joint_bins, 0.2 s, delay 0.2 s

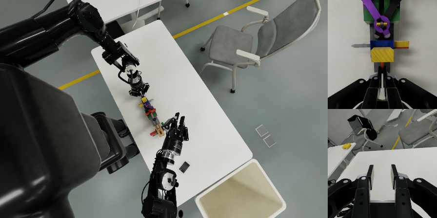R joints 41 -44 2 98 96 24 0, 389 -84 273, 66 69 -29, 48 -69 -54, 31. L joints -71 16 41 -70 -54 5 20, 285 169 43, -2 -31 -95, -100 1 1, 6. Camera 280 -142 846, 11 21 -97, 89 -46 0

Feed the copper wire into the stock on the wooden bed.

131 126 127 132 125 123 134 92 128 128 128 129 128 128 128 53
